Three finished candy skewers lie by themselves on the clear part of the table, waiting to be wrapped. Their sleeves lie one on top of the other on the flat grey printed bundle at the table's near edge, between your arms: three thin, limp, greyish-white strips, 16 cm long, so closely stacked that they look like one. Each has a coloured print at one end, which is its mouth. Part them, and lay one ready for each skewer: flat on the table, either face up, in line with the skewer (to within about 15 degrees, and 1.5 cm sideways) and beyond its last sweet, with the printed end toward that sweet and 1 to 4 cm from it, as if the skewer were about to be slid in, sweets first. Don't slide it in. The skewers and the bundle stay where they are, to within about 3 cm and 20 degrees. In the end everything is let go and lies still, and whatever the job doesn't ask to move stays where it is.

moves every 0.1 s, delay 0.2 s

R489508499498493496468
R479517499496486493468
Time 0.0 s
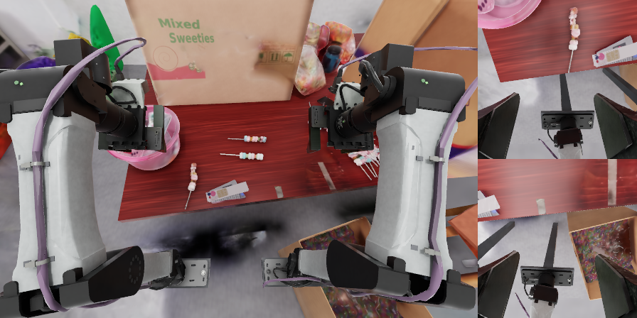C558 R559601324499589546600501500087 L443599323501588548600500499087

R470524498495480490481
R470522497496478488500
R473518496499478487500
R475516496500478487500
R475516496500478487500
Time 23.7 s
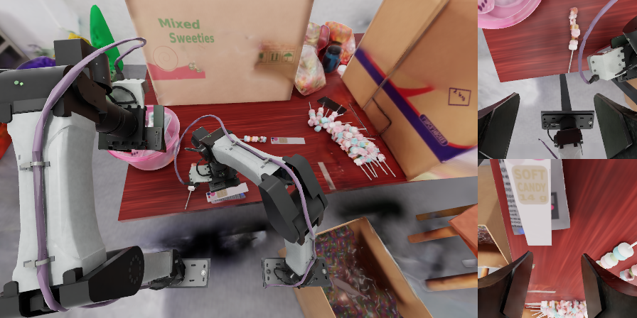C558 R496659328502600504471497596055 L443599323501588548600500499087

R488502479497501503500
R492505486497502503500
R494506491498502503500
R493506492498502504500
R494507492498501503500
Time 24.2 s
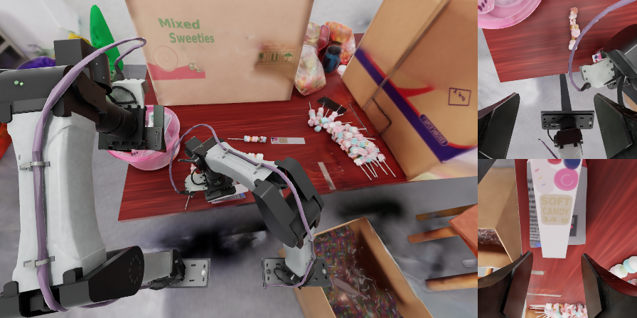C558 R493662321503600501470500595055 L443599323501588548600500499087

R494507492498501503500
R493507493498501503500
R493508492498501503500
R494506492497501502500
R494504492497501502500
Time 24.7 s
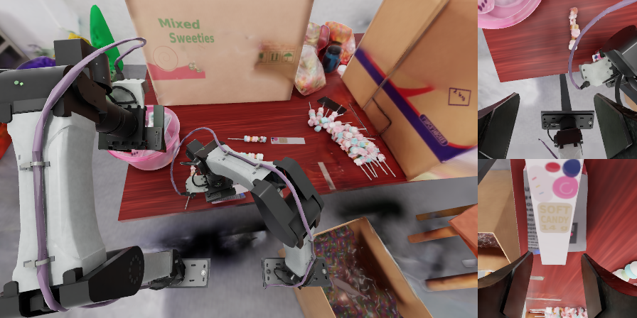C558 R493665322502600502470499595055 L443599323501588548600500499087

R494502492497501502500
R494502492497501502500
R495502491497501502500
R495502491496501501500
R496502491497501501500
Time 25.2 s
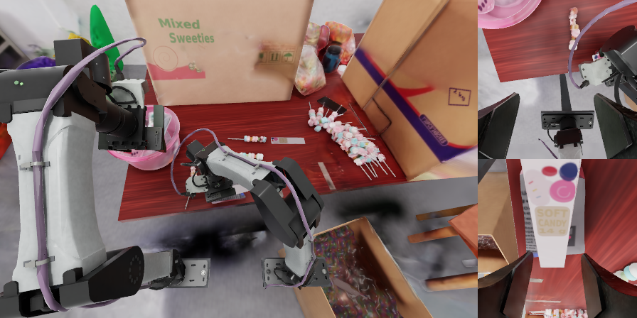C558 R493666322501600502471498596055 L443599323501588548600500499087

R497501493
R499500496
R500499498
hold
hold
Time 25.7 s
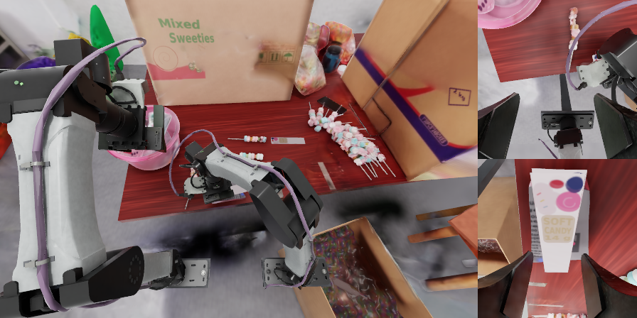C558 R491666320500600500471500596055 L443599323501588548600500499087

hold
hold
hold
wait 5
R500503501
R499505501
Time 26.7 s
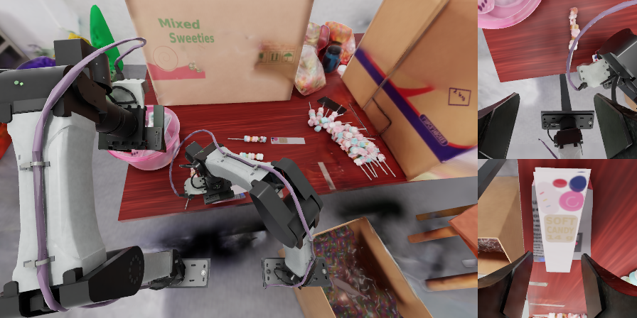C558 R492666319500600499472501596055 L443599323501588548600500499087

R499508501
R499510501
R499510501
R499509501
R498507502
R497506502
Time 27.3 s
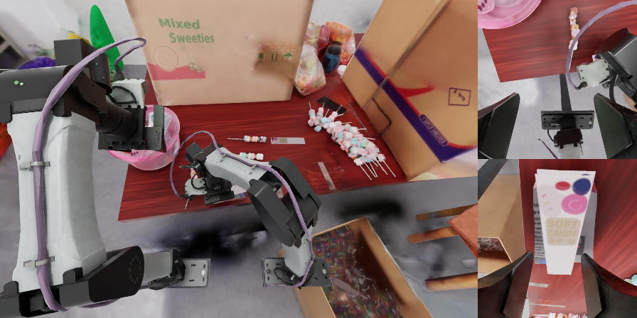C558 R492668319501600498472502596055 L443599323501588548600500499087

R497505502
R497505503
R498504503
R498503502
R499502501
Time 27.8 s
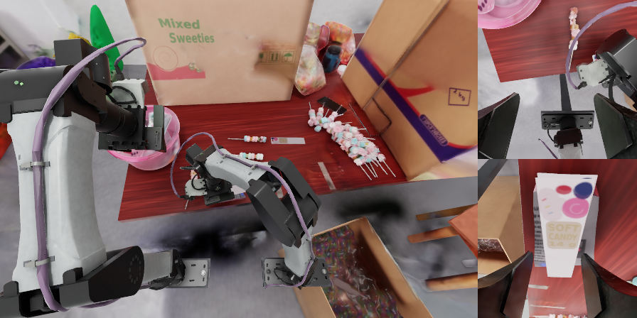C558 R492669319501600499471501596055 L443599323501588548600500499087

hold
hold
hold
hold
R500500500500500500479
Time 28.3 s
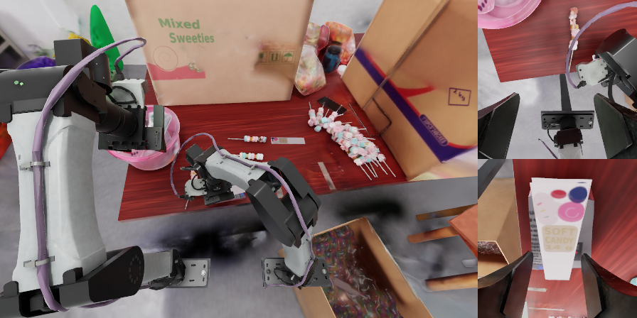C558 R491669319500600500471500596055 L443599323501588548600500499087

R500500500500500500479
R500500500500500500487
hold
hold
hold
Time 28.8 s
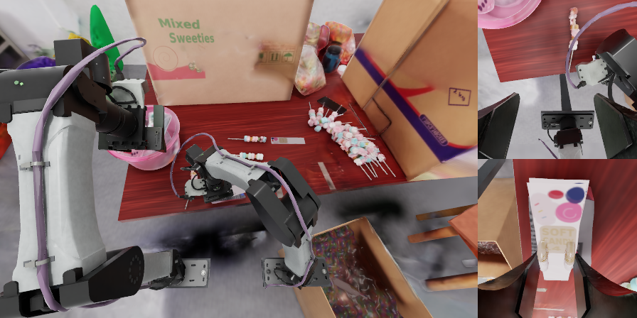C558 R491669319500600500471500596037 L443599323501588548600500499087

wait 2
R500495500
R500490500
R500475500
R500459500
R499460500
R500468500
R504478496
R504480497
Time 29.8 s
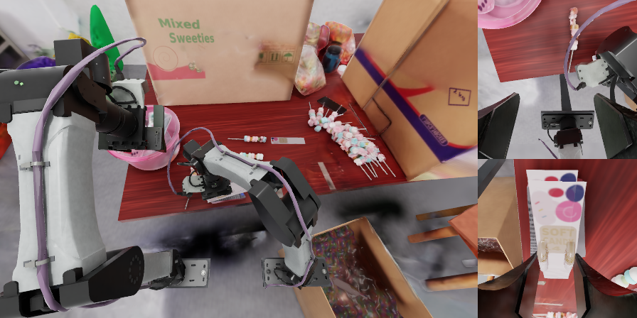C558 R490664320500600499471501596037 L443599323501588548600500499087

R502480499
R501480500
R499481501
R499486502
R500493501
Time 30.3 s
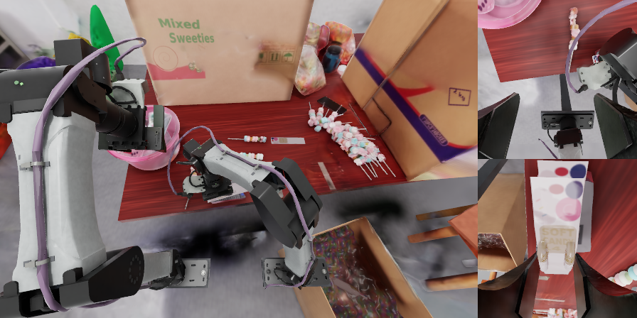C558 R491662319501600498471502596037 L443599323501588548600500499087

hold
hold
R500502501
R499502501
R499502501
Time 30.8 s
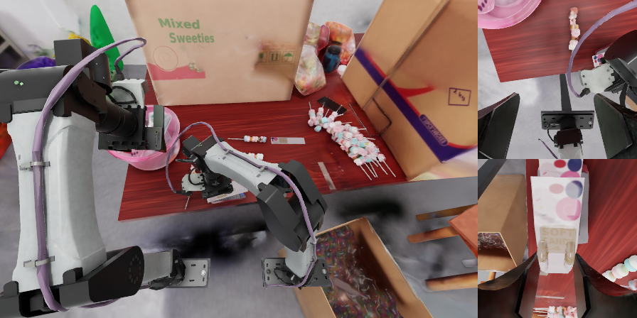C558 R491659319500600500471500596037 L443599323501588548600500499087

R499502501
R499502501
R499502501
R499502501
R499502501
R499502501
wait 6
R504484503
R509466506
R524465510499503499500
R540472511498504498500
R549481508497505496500
R550485509497504497500
R548490507498503498500
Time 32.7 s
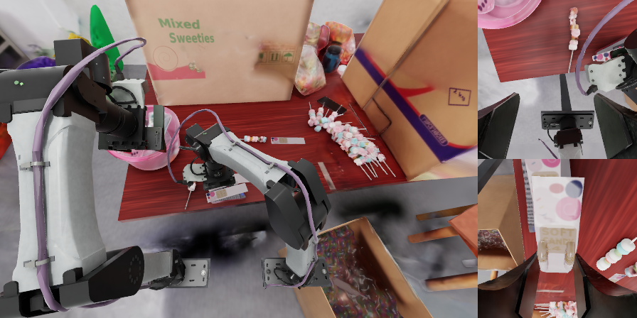C558 R497651326498600501478498597037 L443599323501588548600500499087

R549494508498502498500
R551497507497503498500
R549497508498502498500
R547498508498502499500
R546498508498502499500
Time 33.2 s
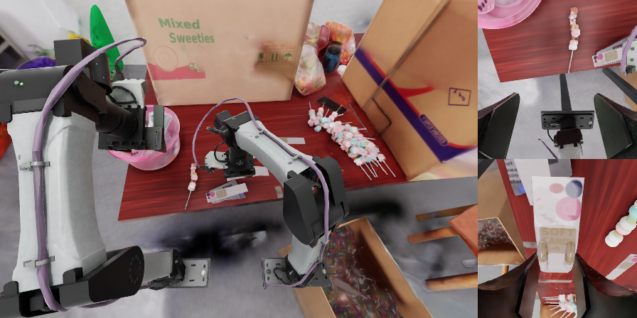C558 R512650332499600501486499599037 L443599323501588548600500499087

R546497509498502499500
R544498508499502499500
R544498509499502499500
R544499510498503499500
R543499511498503499500
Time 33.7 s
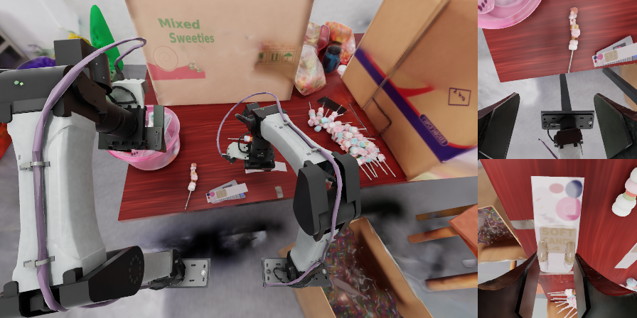C558 R531650339499600501496499600037 L443599323501588548600500499087

R542500514498503500500
R542503514497502499500
R540506512496502499500
R534516513496501499500
R528525515495500499500
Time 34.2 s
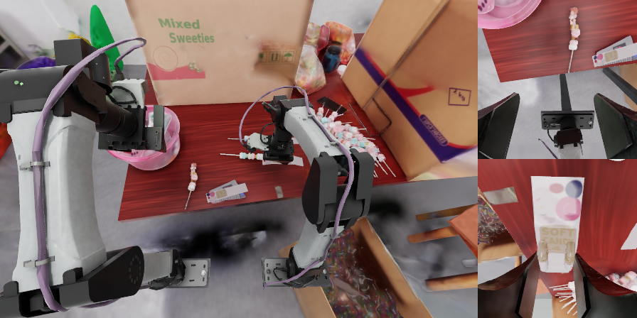C558 R546649345499600503505497600037 L443599323501588548600500499087

R519524511496499499500
R511529516
R507530518
R505526516
R505527517
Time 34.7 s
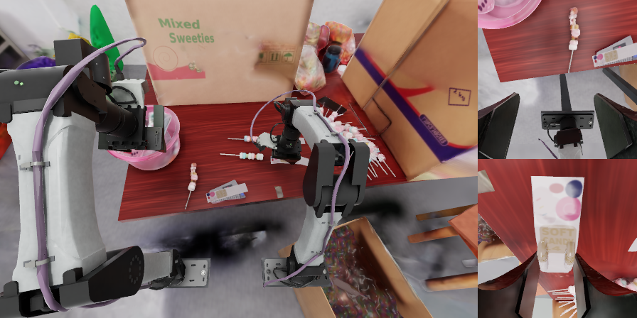C558 R554657350500600499508501600037 L443599323501588548600500499087

R506524516
R506523516
R506521514
R506516513
R506513512
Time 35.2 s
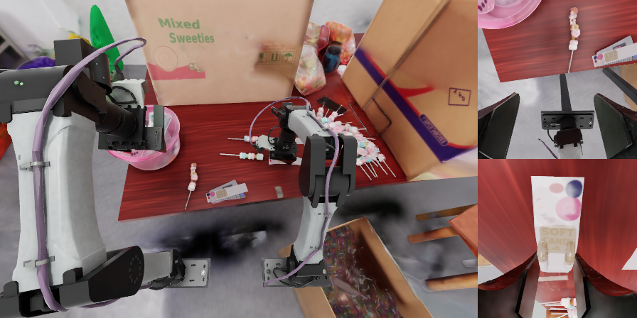C558 R554667355500600499507501600037 L443599323501588548600500499087

R506511511
R507511509
R507511508
R507511507
R507511507
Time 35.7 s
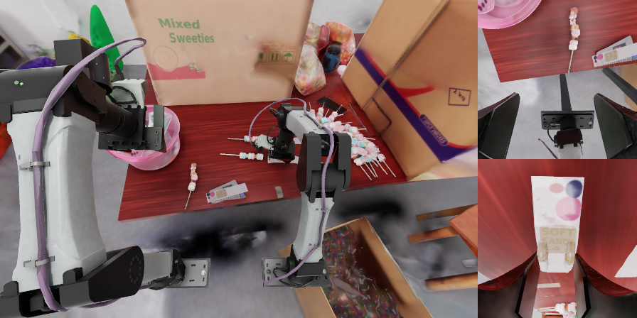C558 R554670359500600500507500600037 L443599323501588548600500499087

R506509504
R506507502
R506505501
R506505501
R506505501
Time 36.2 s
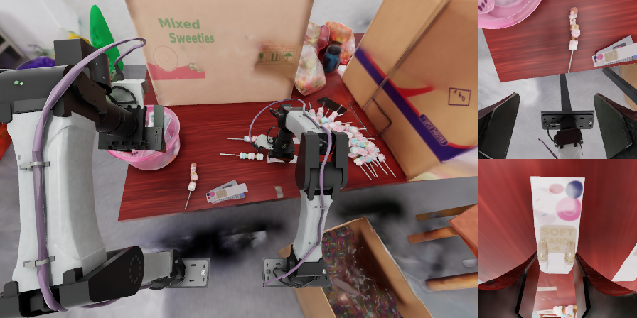C558 R554672360500600500507500600037 L443599323501588548600500499087

R506505501
R506505501
R504503501
R502501501
hold
hold
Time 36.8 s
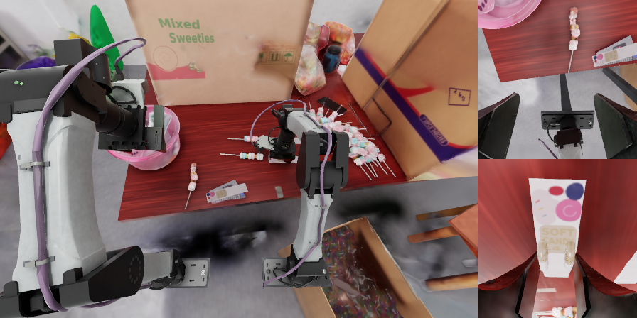C558 R555673360500600499506501600037 L443599323501588548600500499087

hold
hold
R499500499500500500528 L507508500498504502468
R499500499500500500528 L513516499496508504468
R500498499500500500528 L518523499495511506481
R500495499499500500511 L519523499496513508500
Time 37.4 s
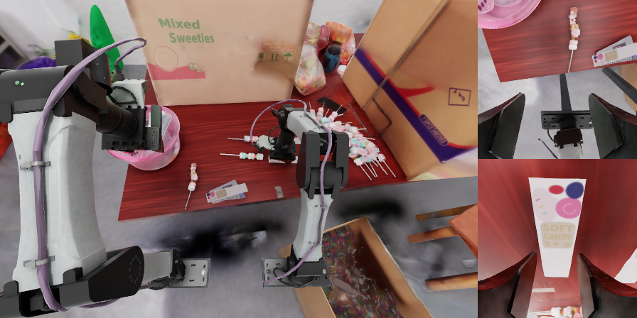C558 R555673361500600500506500600064 L445601323502589545600499496056

R500489499499500500507 L516519500498513509500
R500484499 L514518500499513509500
R500475493 L514518501498513509500
R500466489496500500500 L514520501498513509500
R500458483497505501500 L514520501498513509500
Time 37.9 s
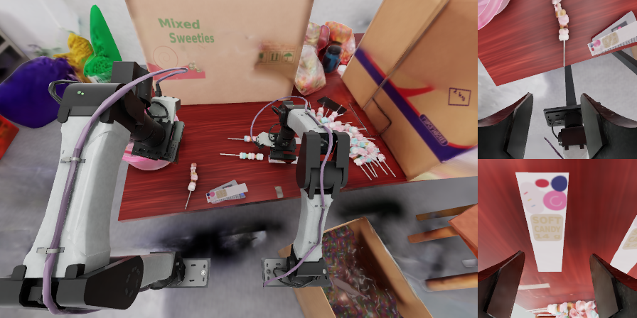C558 R555669364500600503506497600075 L454612322504593536598504478056

R501451478499510501500 L514521501498513508500
R501458477499510501500 L508513501499510507500
R502453475503516501500 L508513502499510506500
R503452474506521501500 L510517502498511507500
R504452470507526502480 L515524500496514507500
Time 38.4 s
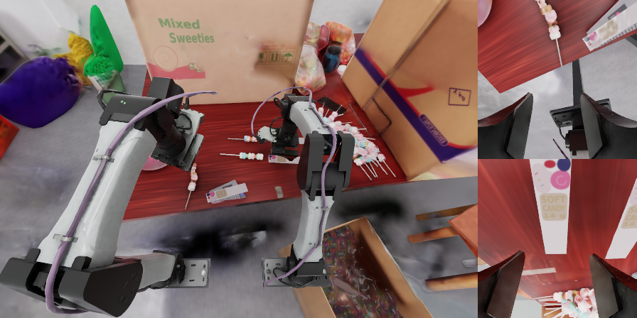C558 R555661362500600502510498599075 L460619321503595532593509464056

R504455465506528503480 L517526500495515507500
R503460464505529504488 L516527502494515507500
R503463464504529504500 L515528503494514507500
R502463463504529505500 L516529502494515507500
R502463463505530506500 L516528501494515507500
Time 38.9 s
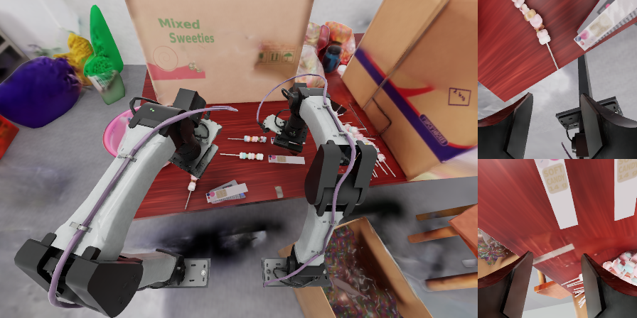C558 R556646356500599513536488592055 L468626321504596526585511449056

R501463463505530507500 L516528500494515507500
R501463463505529507500 L516528501494515506500
R500464464505529508500 L516529500494516506500
R499466463505529509500 L516529500494516506500
R499466463505528510500 L516529499494516505500
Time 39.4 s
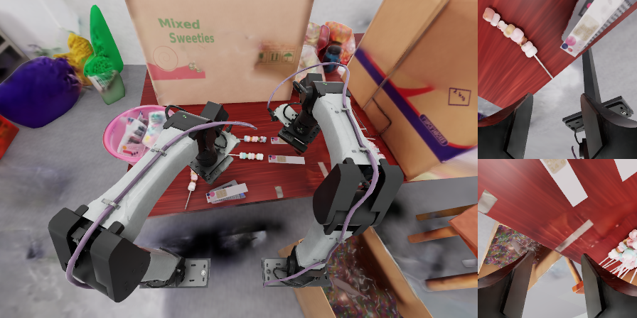C558 R558633349501597523564482575055 L476636320503598519574511433056

R498466464506528511500 L516530498493516505500
R497466464506528512500 L516530498493516504500
R496466466506527512500 L517530497493517504500
R495465467507527513500 L517531496493517504500
R494462469508526514500 L516532496492517503500
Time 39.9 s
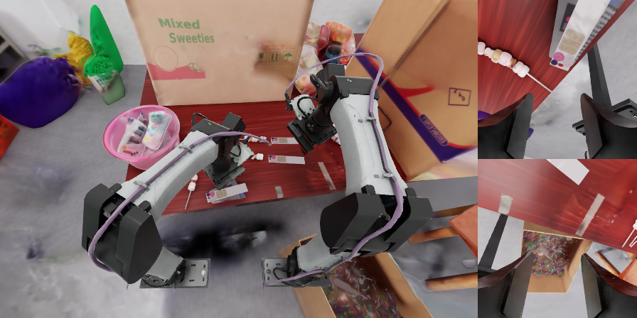C558 R560621340502595531585483549055 L483646321501599512560509420056

R494461471509525513500 L512533495492516502500
R494463473509522513500 L508531495492515502500
R493469475507519512500 L506527494493513501500
R493478480505513509500 L504519494494510501500
R492481483505511508500 L503518493494509501500
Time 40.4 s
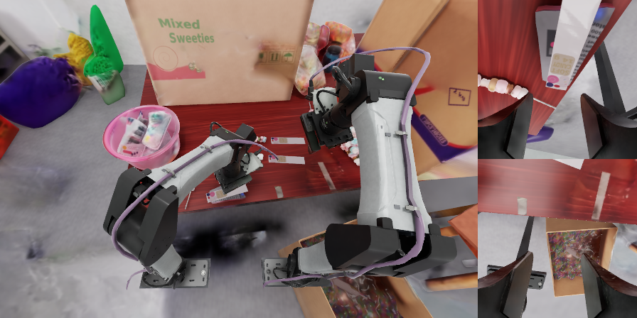C558 R561610332501592538597490521055 L489656321500600507545506411056

R492482484505510508500 L502517493494508501500
R493480485506509507500 L501519491494507501500
R494478485506509507500 L501519491493507501500
R494479485506508507500 L501518491494507501500
R494480485506508507500 L501517491494507501500
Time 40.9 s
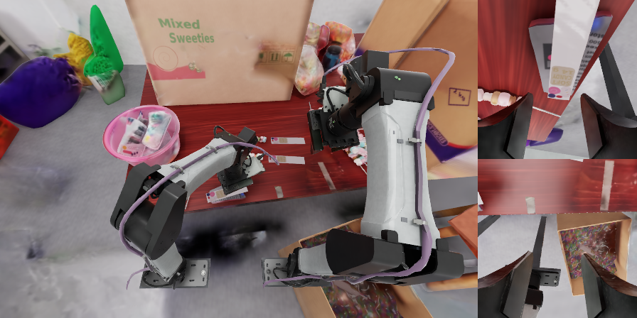C558 R561606328501592540600495509055 L490660322501600505538504407056

R493481485506508506500 L500517490494507501500
R493483487506506505500 L500514490494506502500
R493485489505504505500 L500512491494504502500
R493487490505503504500 L500509490494504502500
R493488491504502504500 L499508491495503501500
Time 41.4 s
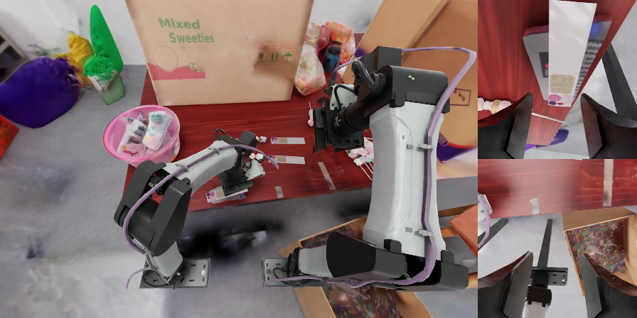C558 R561604327501591542600498502055 L490663322501600504534503406056

R493489491504502503500 L499507491495503501500
R493489491504502503500 L499507491495503501500
R494490493504501503500 L499507491495502501500
R496493495503501502500 L498505492496501501500
R498497498 L498502494497501501500
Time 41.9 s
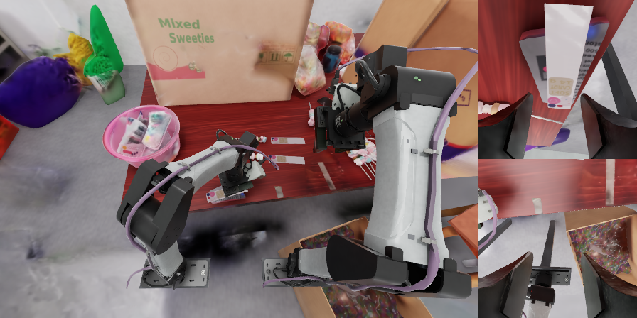C558 R560602325500590544600500500055 L491664321501600502532502405056

L498500496
R501501501 L498499497
R501501501 L498499497
R501501501 L498500497
R501501501 L499500498
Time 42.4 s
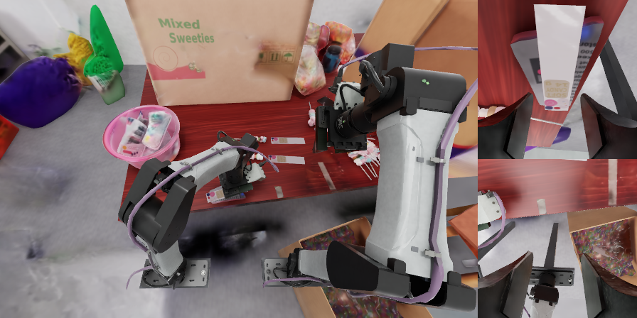C558 R559600324499589546600502500055 L491665320501600500531500405056

R501501501
hold
R501501501
hold
hold
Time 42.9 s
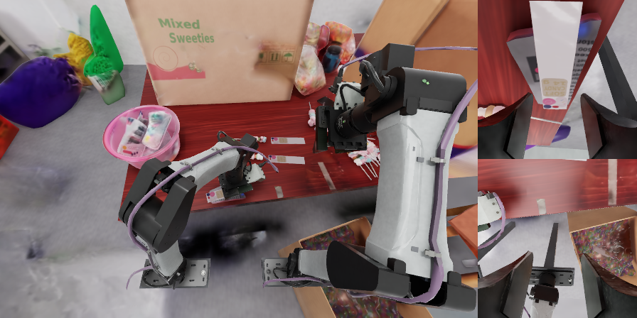C558 R559600324499589546600502499055 L490666319500600499531499405056

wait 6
L501503501
L502506502
L503509502
L504510504501501500500
L505510505
L506510507503501499500
L505508507503501498500
L504506507503501498500
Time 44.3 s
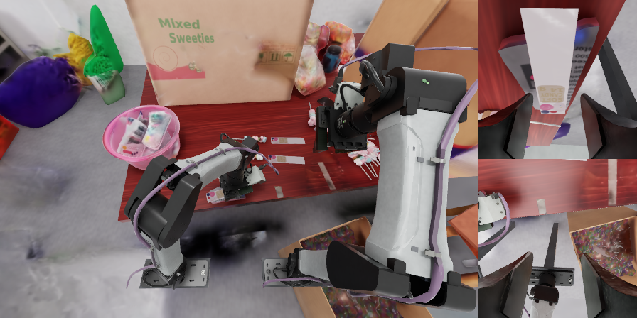C558 R559600324499589546600502499055 L491668319498600496530497405056

L503504507503500498500
L503503507503500498500
L503503506503500499500
L502502506
L502502505
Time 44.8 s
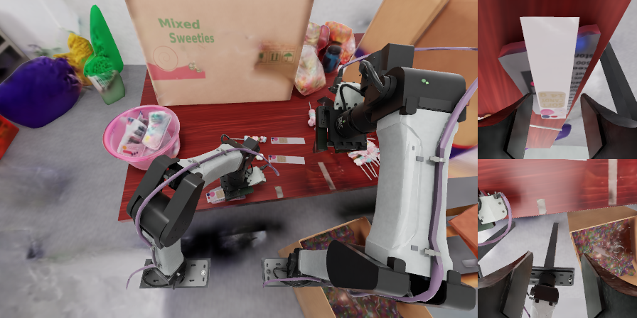C558 R559601324499589546600502499055 L491670319499600497529498404056

L502502505
L501501504
L501500503
L500500502
hold
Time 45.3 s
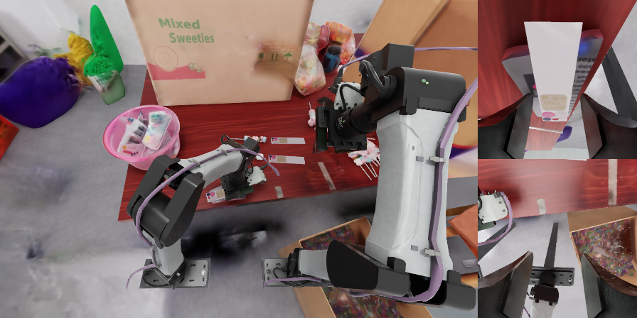C558 R559601324499589546600502499055 L492670320500600499529499404056

hold
hold
L500500500500500500478
L500500499500500500478
L500500499500500500486
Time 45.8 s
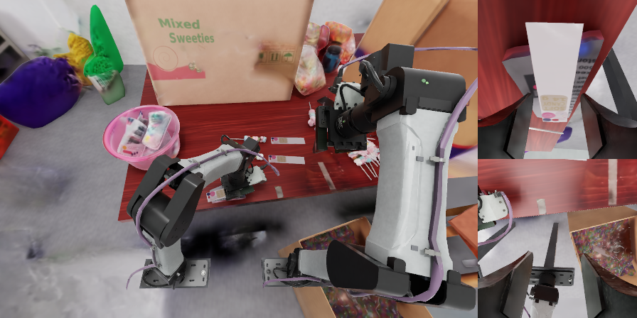C558 R559601324499589546600502499055 L492670320500600499529499404048

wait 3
L500499499500500500507
hold
L499480501500496500500
L498461503500491500500
L497443506500487500500
L496430509501483499500
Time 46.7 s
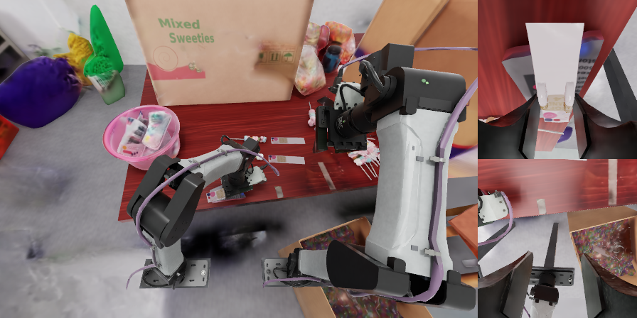C558 R559601324499589546600502499055 L492669320499600498530499405037

L488439516502479500500
L479452520502474502500
L474469526503472503500
L473483531503472504500
L479494521501479504500
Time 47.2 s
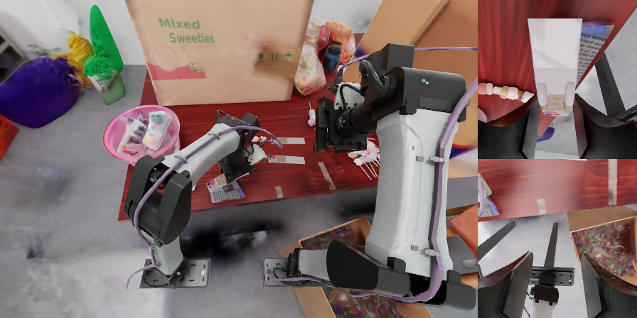C558 R559601324499589546600502499055 L492651329502600504548502412037

L480497524502479504500
L480495529504478503500
L485492527505482502500
L481493531506479502500
L480494534506478502500
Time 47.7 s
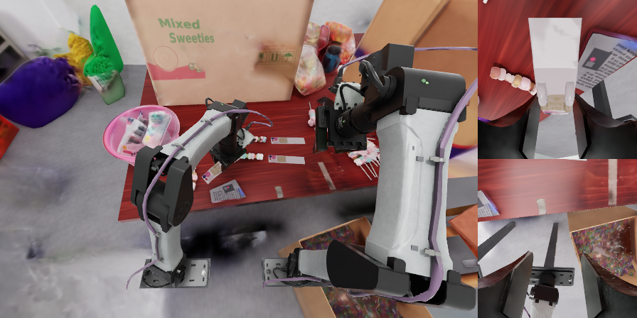C558 R559601324499589546600502499055 L485651340498600507568507427037

L484494529505482502500
L480495531506479502500
L479495532506478501500
L484494527506482501500
L480495531506479501500
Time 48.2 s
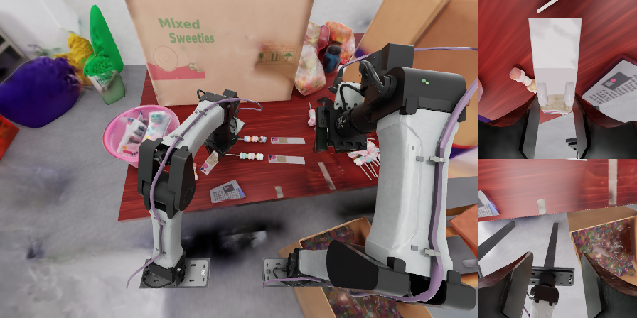C558 R559601324499589546600502499055 L481651351496599513582511444037

L479495533507477501500
L483495529506481500500
L479497529506479500500
L477497531507478500500
L482496527506482500500
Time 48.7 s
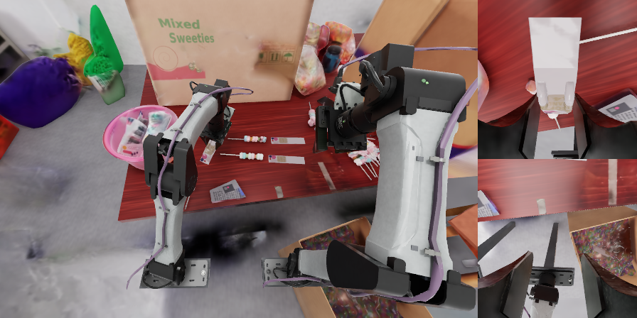C558 R559601324499589546600502499055 L475651364493598519593513466037

L477506524505482502500
L474514521504482503500
L477513518504485503500
L475520518504486504500
L475521519506488505500
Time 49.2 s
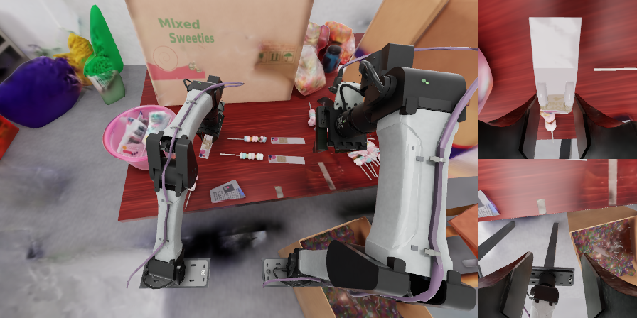C558 R559601324499589546600502499055 L469656372488597521598515484037

L479518517506491504500
L478523514504491505500
L479523514503492505500
L479522514504492505500
L480520511503493504500
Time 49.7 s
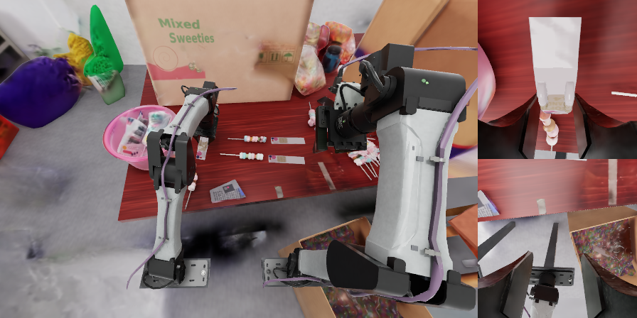C558 R559601324499589546600502499055 L465661375484596523598519492037

L481516510503493504500
L482512511503494504500
L483511509503495504500
L483511508502495503500
L483510507502495503500
